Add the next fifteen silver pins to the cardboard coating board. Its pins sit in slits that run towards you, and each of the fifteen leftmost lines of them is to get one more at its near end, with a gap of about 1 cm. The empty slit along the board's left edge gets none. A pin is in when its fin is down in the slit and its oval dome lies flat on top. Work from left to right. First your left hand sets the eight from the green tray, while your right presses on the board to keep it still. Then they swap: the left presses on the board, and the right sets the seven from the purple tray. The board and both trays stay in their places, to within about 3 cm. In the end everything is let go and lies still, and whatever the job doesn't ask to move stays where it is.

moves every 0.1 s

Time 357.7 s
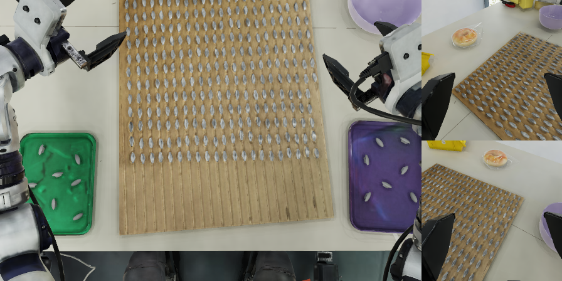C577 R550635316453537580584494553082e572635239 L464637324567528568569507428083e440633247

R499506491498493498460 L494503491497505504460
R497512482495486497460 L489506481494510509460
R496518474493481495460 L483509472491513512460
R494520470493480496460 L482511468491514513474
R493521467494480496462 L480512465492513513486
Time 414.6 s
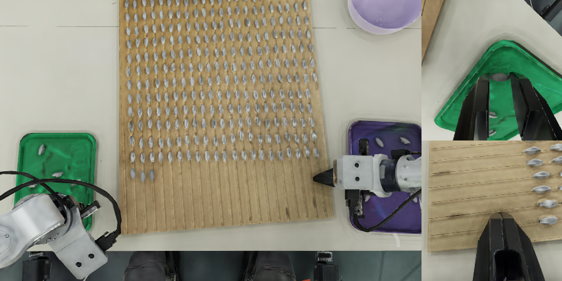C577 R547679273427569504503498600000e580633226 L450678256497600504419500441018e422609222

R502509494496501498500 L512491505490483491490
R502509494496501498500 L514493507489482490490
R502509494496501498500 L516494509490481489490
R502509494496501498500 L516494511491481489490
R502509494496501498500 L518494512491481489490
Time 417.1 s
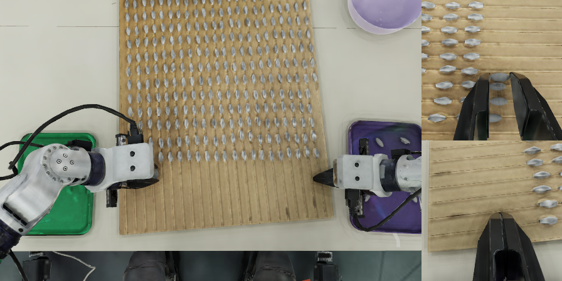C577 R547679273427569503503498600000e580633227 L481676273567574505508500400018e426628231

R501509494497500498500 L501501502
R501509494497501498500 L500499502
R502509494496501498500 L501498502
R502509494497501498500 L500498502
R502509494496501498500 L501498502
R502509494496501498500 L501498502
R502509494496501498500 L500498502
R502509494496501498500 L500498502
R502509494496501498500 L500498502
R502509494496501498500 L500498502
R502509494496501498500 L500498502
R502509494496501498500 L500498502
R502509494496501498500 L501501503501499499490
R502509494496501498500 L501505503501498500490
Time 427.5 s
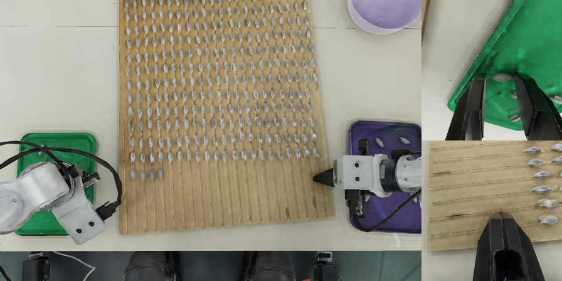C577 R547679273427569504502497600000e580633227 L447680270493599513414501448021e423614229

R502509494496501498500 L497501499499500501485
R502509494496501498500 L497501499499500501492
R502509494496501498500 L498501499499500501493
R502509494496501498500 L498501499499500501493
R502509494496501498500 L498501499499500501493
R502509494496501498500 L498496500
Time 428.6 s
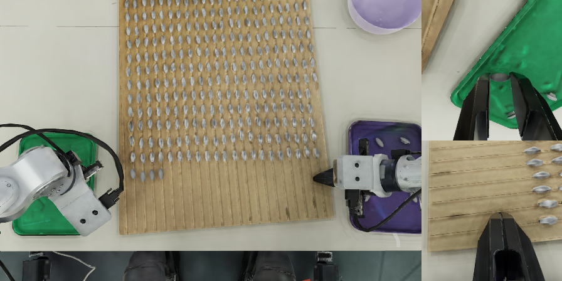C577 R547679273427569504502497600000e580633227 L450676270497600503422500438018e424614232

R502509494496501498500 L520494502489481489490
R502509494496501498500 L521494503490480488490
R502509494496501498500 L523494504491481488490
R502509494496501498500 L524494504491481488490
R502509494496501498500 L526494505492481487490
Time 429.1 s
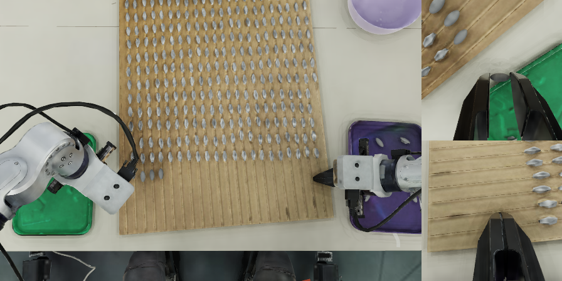C577 R547679273427569504502498600000e580633227 L459675271514598490442500419018e426617236

R502509494496501498500 L527494505493480486490
R502509494496501498500 L527494505494480486490
R502509494496501498500 L527495505495481486490
R502509494496501498500 L527496505495481485490
R502509494496501498500 L528496505496481485490
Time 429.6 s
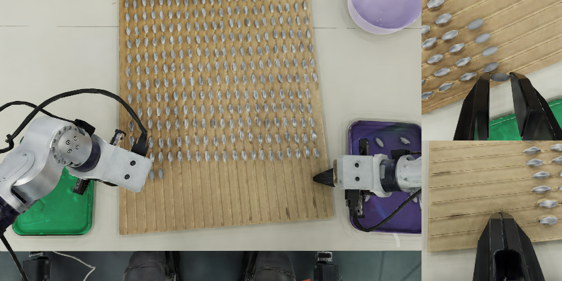C577 R547679273427569504502498600000e580633227 L470674272536593488468500405018e428621238

R502509494496501498500 L528496504497482484490
R502509494496501498500 L527496504498482485490
R502509494496501498500 L525496505499482484490
R502509494496501498500 L523495505500484485490
R502509494496501498500 L516495504501488489490
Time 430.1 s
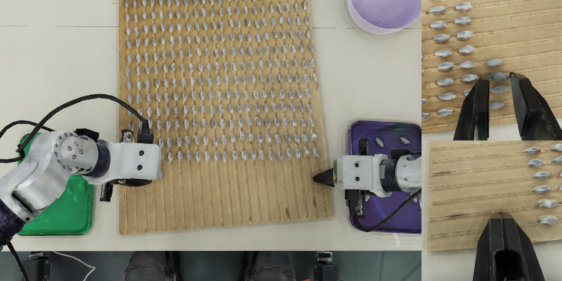C577 R547679273427569504503498600000e580633227 L479675273556583497495500400018e428625236

R502509494496501498500 L514495504501490490490
R502509494496501498500 L513496503502490490490
R502509494496501498500 L513497503502489490490
R502509494496501498500 L511495503502493492490
R502509494496501498500 L508497503501497496490
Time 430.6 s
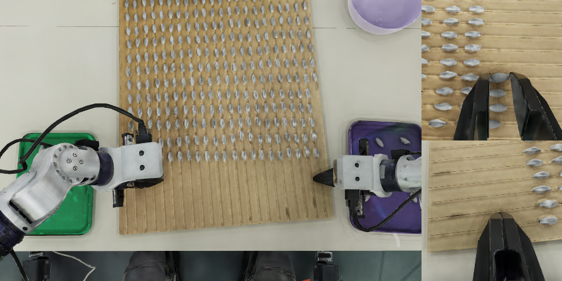C577 R547679273427569504503498600000e580633227 L483675274564576506509501400018e427627234

R502509494496501498500 L507500502
R502509494496501498500 L506504501
R502509494496501498500 L504503502
R502509494496501498500 L502501502
R502509494496501498500 L501499502
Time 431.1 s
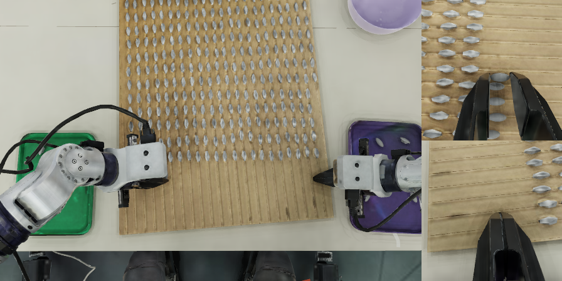C577 R547679273427569504503498600000e580633227 L484676274565575506510500400018e428628234

R502509494496501498500 L501499502
R502509494496501498500 L501499502
R502509494496501498500 L501498502
R502509494496501498500 L502498501
R502509494496501498500 L502498501
R502509494496501498500 L502498501
R502509494496501498500 L502498501
R502509494496501498500 L502498501
R502509494496501498500 L502498501
R502509494496501498500 L502498501
R502509494496501498500 L503501501
R502509494496501498500 L503504501502501499490
R502509494496501498500 L503506501
R502509494496501498500 L501507501
R502509494496501498500 L501506501
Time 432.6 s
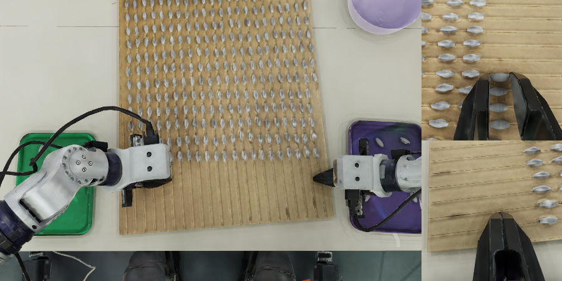C577 R547679273427569504503498600000e580633227 L486678274566575507508502400018e428630235

R502509494496501498500 L501505500
R502509494496501498500 L501504500
R502509494496501498500 L501503500
R502509494496501498500 L501503500
R502509494496501498500 L500503500
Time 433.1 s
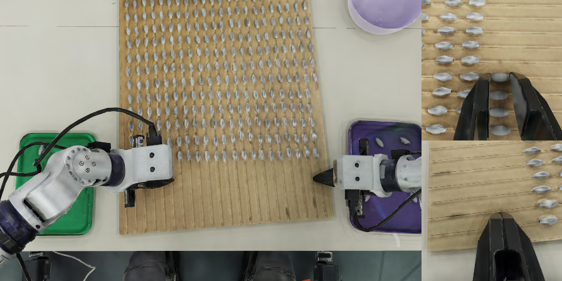C577 R547679273427569504503498600000e580633227 L487679274566575507508502400018e429630235

R502509494496501498500 L499502500
R502509494496501498500
R502509494496501498500
R502509494496501498500
R502509494496501498500
R502509494496501498500
R502509494496501498500
R502509494496501498500
R502509494496501498500
R502509494496501498500
R502509494496501498500
R502509494496501498500
R502509494496501498500 L500500500501500500514
R502509494496501498500 L500500500501500500507
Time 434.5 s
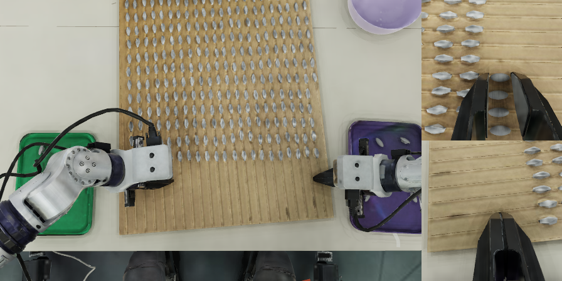C577 R547679273427569504503498600000e580633227 L486679274566575507509502400023e429631235

R502509494496500498500
R502509494496501498500
R502509494497500498500
R501508494497500498500
R502509494497501498500
R502509494496501498500 L500495500
R502509494497501498500 L500491500
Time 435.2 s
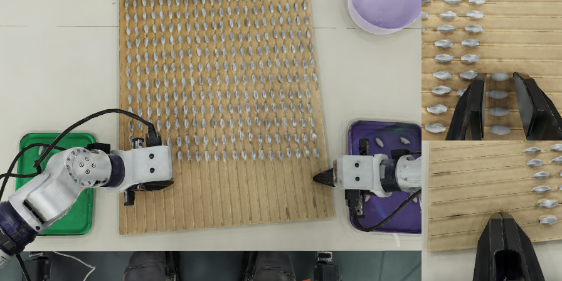C577 R547679273427569504503498600000e580633227 L486679274565575508509503400024e428630234

R502509494496501498500 L495488500499492501500
R502509494496501498500 L491487499499485502500
R502509494496501498500 L485489498498480502500
R502509494496500498500 L482491497498479502500
R502509494496500498500 L479492498498478502500
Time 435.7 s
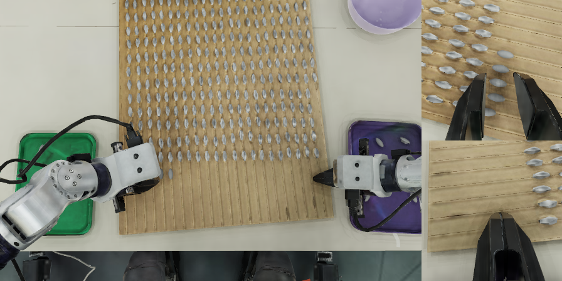C577 R547679273427569503503498600000e580633227 L479676274557579522532503405024e425626230

R502509494496500498500 L477493498498478502500
R501509494497500498500 L475494498498479501500
R501509494497501498500 L473494498498479501500
R501509494497501498500 L472494499498478501500
R502509494497501498500 L472494499498478501500
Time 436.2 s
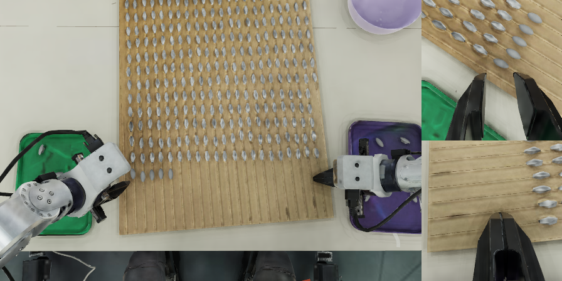C577 R547679273427569504502497600000e580633227 L465675272543583536561502421024e422620222

R502509494496501498500 L471495499498478501500
R502509494496501498500 L471495499498478500500
R502509494496501498500 L470495501499478500500
R502509494496501498500 L469495502499477500500e499486488
R502509494496501498500 L469495503499477499500e500488490
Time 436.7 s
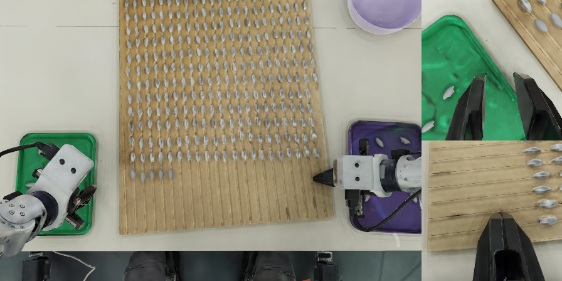C577 R547679273427569504503497600000e580633227 L452675269527586542583502444024e420612216

R502509494496501498500 L469495504499477499500
R502509494496501498500 L468494505499477500500
R502509494496501498500 L469495505499477500500
R502509494496501498500 L469497504499476500500
R502509494496501498500 L471497504499477499500
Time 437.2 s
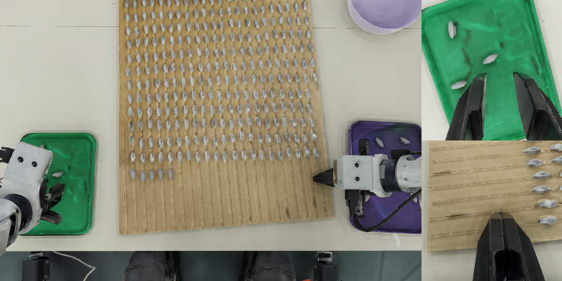C577 R547679273427569504503497600000e580633227 L438675268511589545596502473024e421609213

R502509494496501498500 L480498503500484499500
R502509494496501498500 L482499501499485499500e499509496
R502509494496501498500 L483501500498484499500e499512496
R502509494496501498500 L483502499497484499500
R502509494496501498500 L485503498496485499500
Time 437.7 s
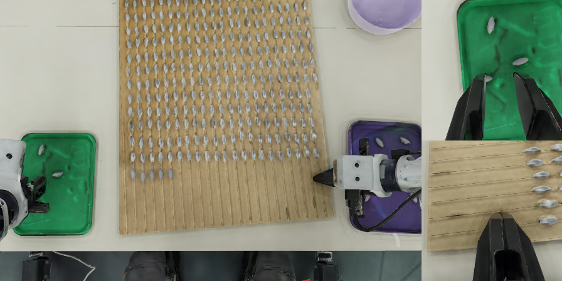C577 R547679273427569504503497600000e580633227 L431674269501589545600502494024e420612211

R502509494496501498500 L487505496496486499500
R502509494496501498500 L488506496497487498500e499512498
R502509494496501498500 L489505497498488499500e500524495
R502509494496501498500 L493506498498492499500
R502509494496501498500 L495506499498496500500
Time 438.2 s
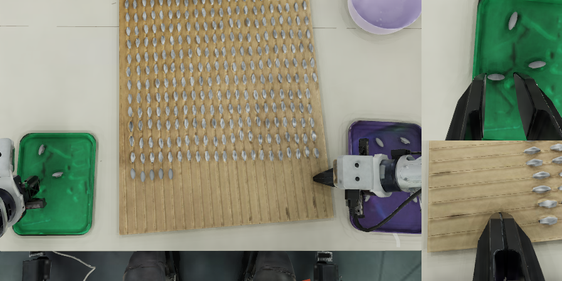C577 R547679273427569504503497600000e580633227 L428676269496590543600501509024e420618211

R502509494496501498500 L496507498
R502509494496501498500 L497507497e501510498
R502509494496501498500 L497503498e501508497
R502509494496501498500 L497501498
R502509494496501498500 L496499500
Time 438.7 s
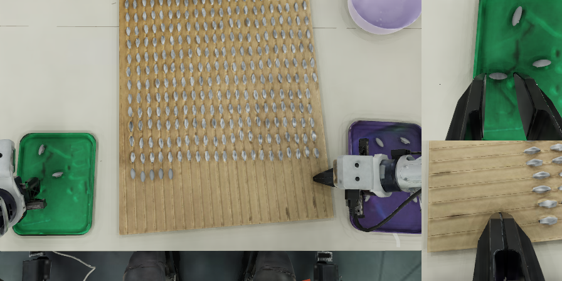C577 R547679273427569504503497600000e580633227 L428678268496591541600500510024e420620211

R502509494496501498500 L497500500
R502509494496501498500
R502509494496501498500
R502509494496501498500
R502509494496501498500
R502509494496501498500
R502509494496501498500
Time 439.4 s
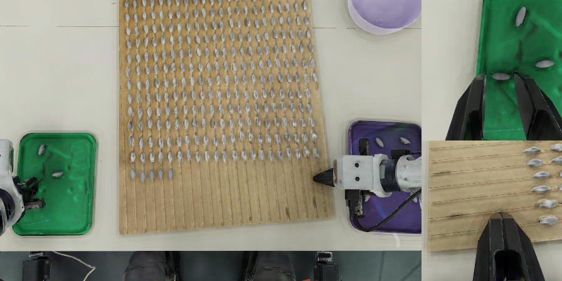C577 R547679273427569504503497600000e580633227 L427678268495591541599501510024e420620211

R502509494496501498500
R502509494496501498500
R502509494496501498500
R502509494496500498500 L502502499500501500500
R502509494496500498500 L503504500501502499500
R502509494496500498500 L503506500
R501509494497500498500 L502508500
R501509494497501498500 L501506500e502513500
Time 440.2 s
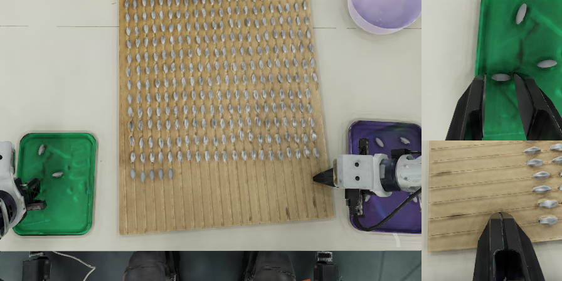C577 R547679273427568503502498600000e580633227 L428680268497591542600499509024e421622210

R501509494497501498500 L501503500e502511500
R502509494497501498500
R502509494496501498500
R502509494496501498500
R502509494496501498500
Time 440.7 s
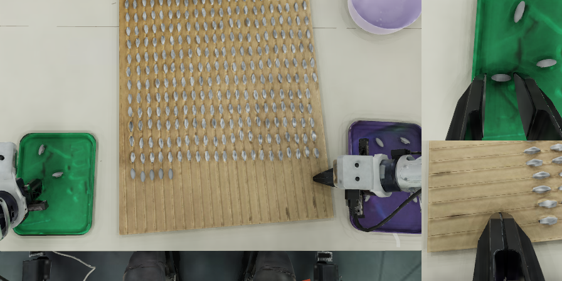C577 R547679273427569504502498600000e580633227 L428680268497591542600499509024e421624210

R502509494496501498500
R502509494496501498500
R502509494496501498500
R502509494496501498500
R502509494496501498500
R502509494496501498500
R502509494496501498500
R502509494496501498500
R502509494496501498500 L501500500499500500485
R502509494496501498500 L501500500500500500485
R502509494496501498500 L501501499499500500492
R502509494496501498500 L500502498
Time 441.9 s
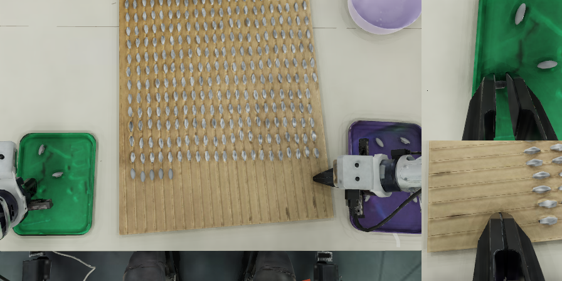C577 R547679273427569504503498600000e580633227 L428680269496591542600500509010e421624210

R502509494496501498500
R502509494496501498500 L500501498
R502509494496501498500 L501496499
R502509494496501498500 L501491499
R502509494496501498500 L508489499501508499500
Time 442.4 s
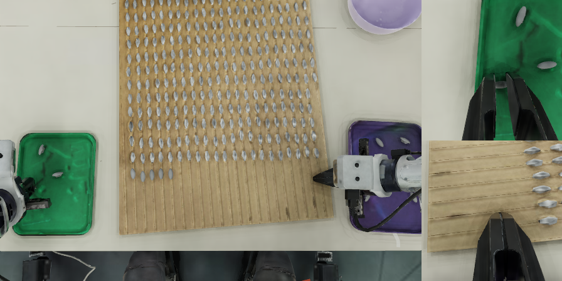C577 R547679273427569504503498600000e580633227 L427678269496591542600501508010e421624210

R502509494496501498500 L514489500503515499500
R502509494496501498500 L521491502505521500500e501504496
R502509494496501498500 L522492503506522501500e501505497
R502509494496501498500 L525495503505522500500
R502509494496501498500 L526496503505522500500
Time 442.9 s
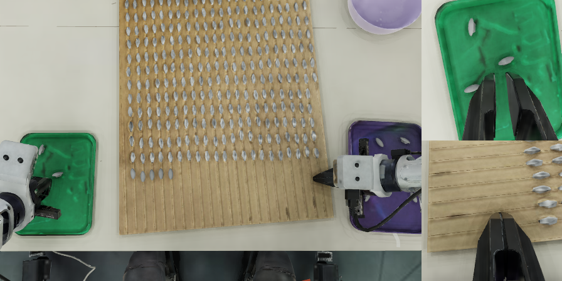C577 R547679273427569504503498600000e580633227 L437675270510587547598500479010e421624209

R502509494496501498500 L529497502505522500500
R502509494496501498500 L532498502505522499500
R502509494496501498500 L534498503505523499500
R502509494496501498500 L535499502504523498500
R502509494496501498500 L535500501503523498500
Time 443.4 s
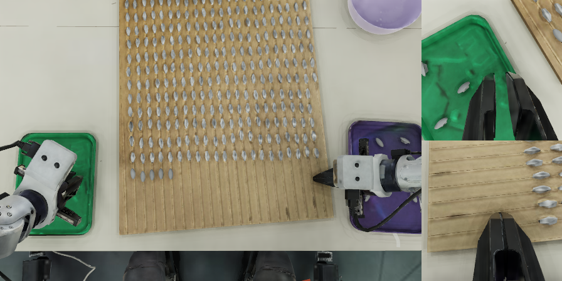C577 R547679273427569504503498600000e580633227 L450673272528583548586501449010e421624212

R502509494496501498500 L535501500503522498500
R502509494496501498500 L536502500503522497500
R502509494496501498500 L536503499503522497500
R502509494496501498500 L536503499502522496500
R502509494496501498500 L536504498502523496500
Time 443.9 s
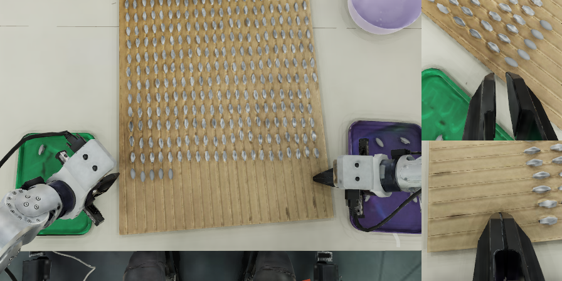C577 R547679273427569504503498600000e580633227 L466672273546578542565502424010e422626218

R502509494496501498500 L535504498501523496500
R502509494496501498500 L533505498501522497500
R502509494496501498500 L530505499501522497500
R502509494496501498500 L529505498500522496500
R502509494496501498500 L526505498500521496500
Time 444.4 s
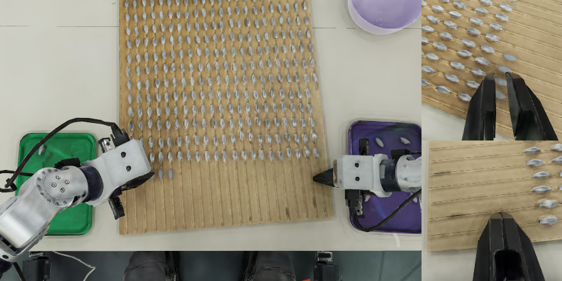C577 R547679273427569504503498600000e580633227 L480672275563573526537502407010e425629226

R502509494496501498500 L523505498500519496500
R502509494496501498500 L517504498500515498500
R502509494496501498500 L514504499500514498500
R502509494496501498500 L512503498500513498500
R502509494496501498500 L511503499500512497500
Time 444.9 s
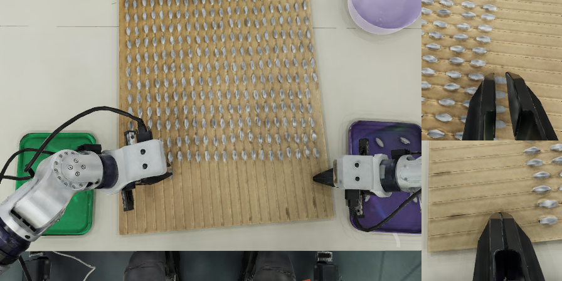C577 R547679273427569504503498600000e580633227 L486673275570570513517501401010e428632231

R502509494496501498500 L510502499500511497500
R502509494496501498500 L508504499500507498500
R502509494496501498500 L507506499500504499500
R502509494496501498500 L506507499
R502509494496501498500 L505504499
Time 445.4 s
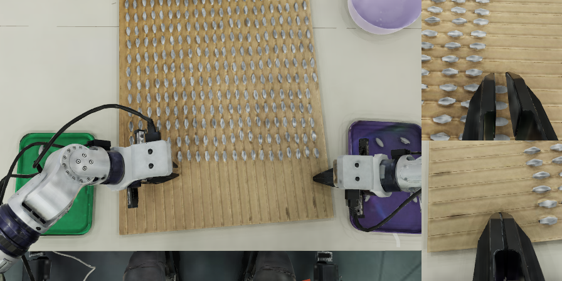C577 R547679273427569504503498600000e580633227 L489676275572569507510501400010e429634233

R502509494496501498500 L503501499
R502509494496501498500 L502500499
R502509494496501498500 L502499499
R502509494496500498500 L502499499
R502509494496501498500 L502499499
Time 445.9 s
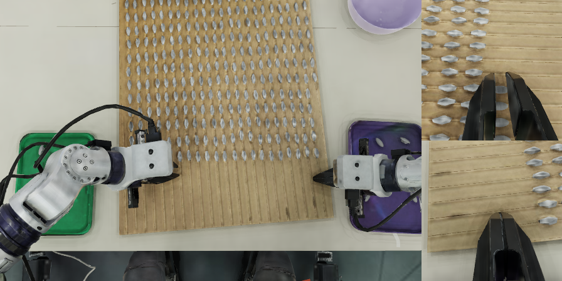C577 R547679273427569503503498600000e580633227 L489676275572569507509501400010e430634233

R502509494497500498500 L502499499
R501508494497500498500 L502499499
R502509494497501498500 L502499499
R502509494496501498500 L502499499
R502509494497501498500 L502499499
R502509494496501498500 L502499499
R502509494496500498500
R502509494496500498500 L502490499
R501509494497500498500 L502482499
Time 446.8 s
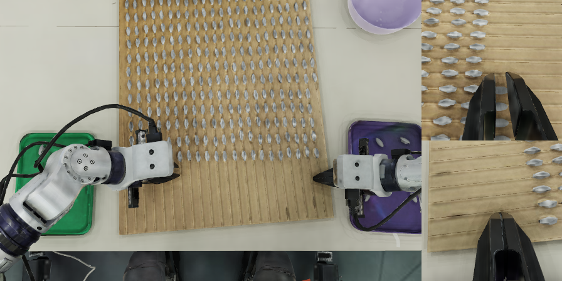C577 R547679273427569503503498600000e580633227 L489675275571570508509502400010e429633233

R501509494497501498500 L492477499500501504514
R502509494497501498500 L484477497499501507514
R502509494496501498500 L472480495498501509509
R502509494496501498500 L467483493497502509500
R502509494496501498500 L477488495498501506500
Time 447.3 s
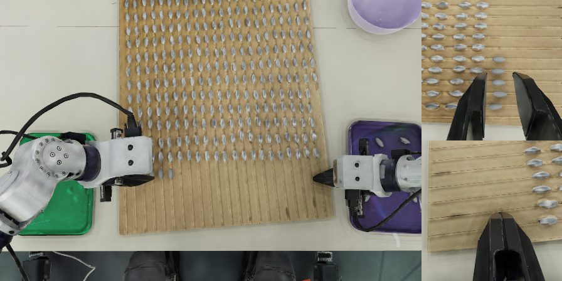C577 R547679273427568504503498600000e580633227 L478667274562578506507502400023e425624232

R502509494496501498500 L478489496499502505500
R502509494496501498500 L472489496499502506500
R502509494496501498500 L471489497500501506500
R502509494496501498500 L469490497500500506500
R502509494496501498500 L466490497500501506500
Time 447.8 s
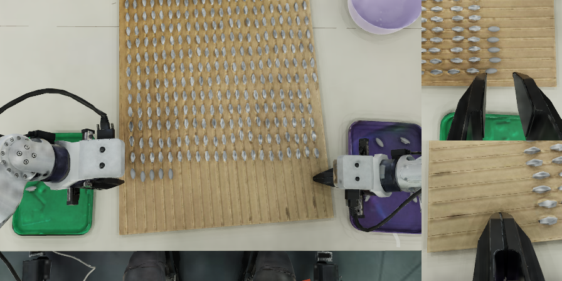C577 R547679273427568504503498600000e580633227 L467663271555583503504501400023e423617228

R502509494496501498500 L467491498500501506500
R502509494496501498500 L466491499500501506500
R502509494496501498500 L463490498500500507500
R502509494496500498500 L465491498500500507500
R502509494496501498500 L465491498500500508500
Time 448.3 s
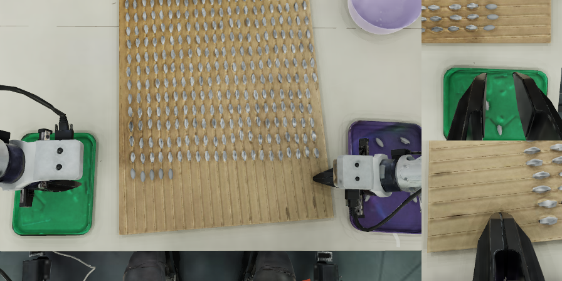C577 R547679273427569503503498600000e580633227 L453659270547588501503500400023e422610223

R502509494497500498500 L462491498500501508500
R501508494497500498500 L465493498500500508500
R502509494497501498500 L469493498500500507500
R502509494496501498500 L472494498500500507500
R502509494497501498500 L473494499500499507500
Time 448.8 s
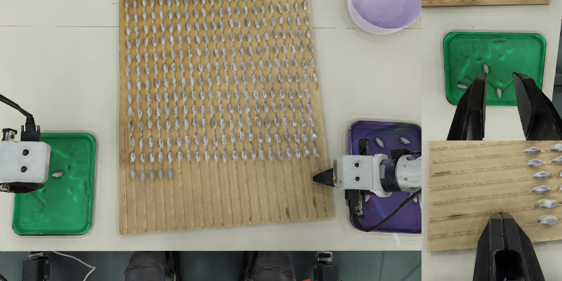C577 R547679273427568504503498600000e580633227 L440657269538593500500500400023e422607221

R502509494496501498500 L478495499500499505500
R502509494496501498500 L481496499500499505500
R502509494496500498500 L483496499500499505500
R502509494496501498500 L485497499500499505500
R502509494497500498500 L486497499500499504500
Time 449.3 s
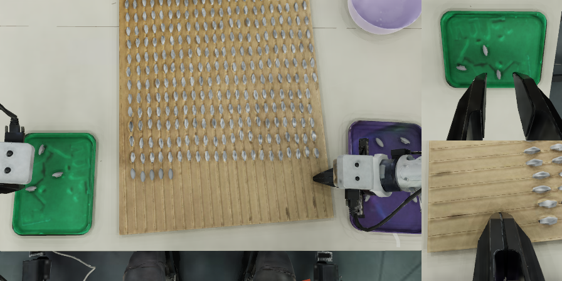C577 R547679273427568503503498600000e580633227 L434656268532595500499500400023e422606220

R501508494497500498500 L486497499500499504500
R502509494497501498500 L486497499500499504500
R502509494496501498500 L487497499500499504500
R502509494497501498500 L490497500500498503500
R502509494496501498500 L493497500
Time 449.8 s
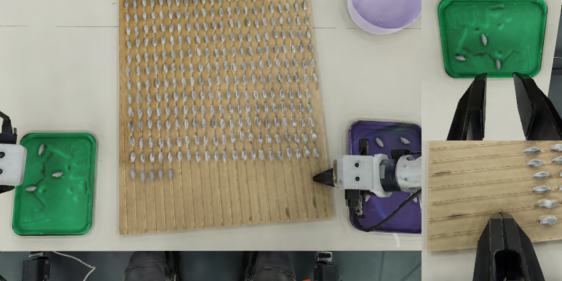C577 R547679273427568504503497600000e580633227 L431656268528596499498499400023e422605220

R502509494496501498500 L495498500
R502509494496500498500 L496498501
R502509494496500498500 L496498501
R502509494496500498500 L496498501
R501509494497500498500 L497498501
